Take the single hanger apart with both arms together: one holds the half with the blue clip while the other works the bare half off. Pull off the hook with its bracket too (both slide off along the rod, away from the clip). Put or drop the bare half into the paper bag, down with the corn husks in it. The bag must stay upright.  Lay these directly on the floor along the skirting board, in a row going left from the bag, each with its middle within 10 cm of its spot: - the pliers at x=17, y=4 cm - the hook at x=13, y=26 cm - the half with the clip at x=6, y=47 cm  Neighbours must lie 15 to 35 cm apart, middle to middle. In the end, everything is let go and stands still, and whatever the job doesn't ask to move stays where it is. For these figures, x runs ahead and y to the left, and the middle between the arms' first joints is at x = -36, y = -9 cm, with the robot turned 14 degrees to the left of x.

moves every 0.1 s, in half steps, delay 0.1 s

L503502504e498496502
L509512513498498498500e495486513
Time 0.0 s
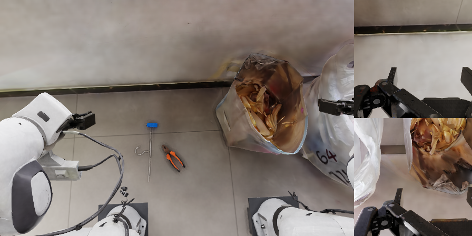C574 R608648306499588547400501496087e598601156 L429647295498588547400500497087e444602147

L517526525495494495500e489470529
L528540539495492493500e485452546
L538550547492490491500e484444560
L547562552490488492500e484438575
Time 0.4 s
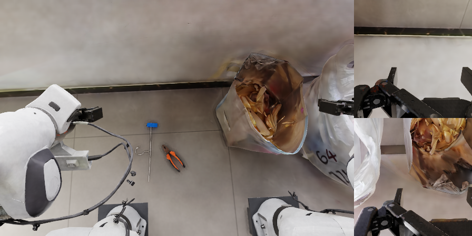C574 R608648306499588547400501496087e598601156 L434655301500590543400504492087e442595155

L556578556488488490500e486432593
L566590556488486490500e489434606
L573604549488484490500e495438617
L579614539486482491500e503446628
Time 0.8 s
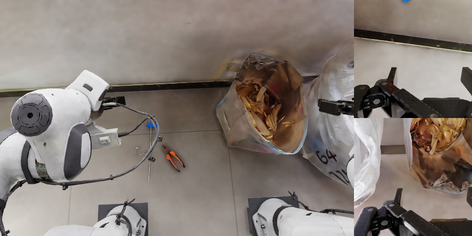C574 R608648306499588547400501496087e598601156 L447674312502594534402509481087e440583176

L585626528486480491500e511456638
L587634517484480493500e521466647
L591640504485480495500e532480651
L585644487485480495500e544496648
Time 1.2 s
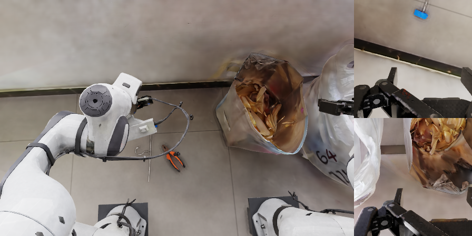C574 R608648306499588547400501496087e598601156 L465702314503597523407511465087e444576204

L580646472487480495500e553510642
L573644457485480497500e557524633
L565638446485480499500e562536624
L555628440487480498500e565544609
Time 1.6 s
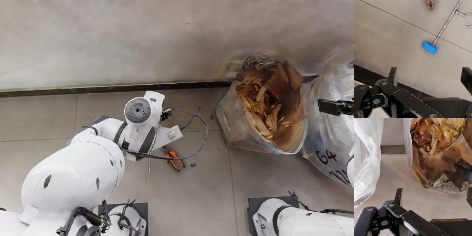C574 R608648306499588547400501496087e598601156 L480733305503599511413508451087e455580231

L544616434490482500500e567550593
L535604430490484500500e563554579
L526590434490486502500e556552564
L519576441492488502500e549550551
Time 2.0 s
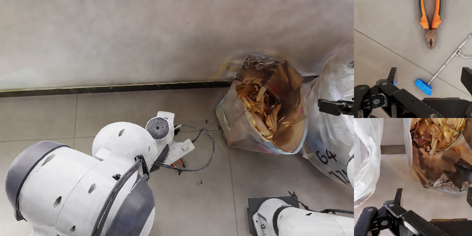C574 R608648306499588547400501496087e598601156 L487755290501600503420503440087e467590249

L515560450494490501500e540542539
L509542464496492501500e528532527
L504522479e517518513
L501506496e505506503
